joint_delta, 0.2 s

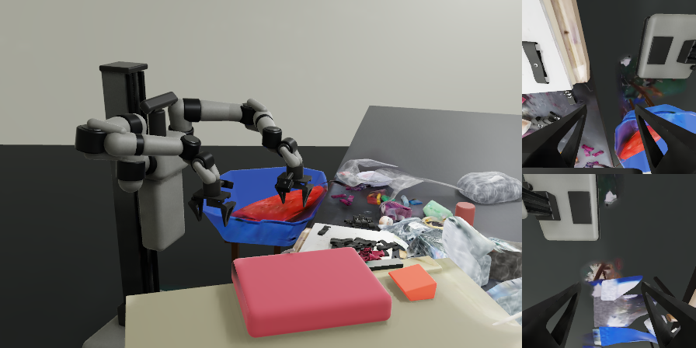R joints -92 78 -80 -139 14 50 -72, 344 -177 107, -1 1 -100, 100 1 -1, 89. L joints -81 31 -64 -98 -2 58 -87, 521 62 109, 0 -1 -100, -100 -3 0, 71. Torso joints 360. Base. Camera 1153 -1554 841, -40 85 -34, 91 42 0

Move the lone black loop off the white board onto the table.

R500500500500500500500499 L500500500500500500500499 B510499498
